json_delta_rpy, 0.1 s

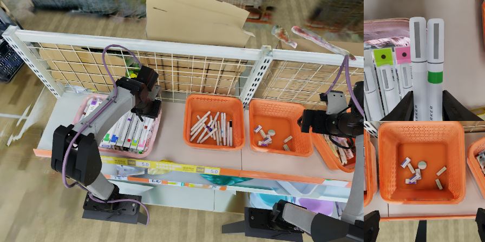R 271 -354 303, 46 1 -89, -1 -100 -2, 90. L 334 195 156, 23 -13 -96, -16 -98 9, 26. Camera -85 47 909, 47 3 -88, 10 -99 2

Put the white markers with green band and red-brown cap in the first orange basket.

{"left": {"position": {"x": 1.6, "y": -14.3, "z": 0.1}, "rotation": {"roll": -0.2, "pitch": 0.1, "yaw": 0.0}, "grip": 0.22}}
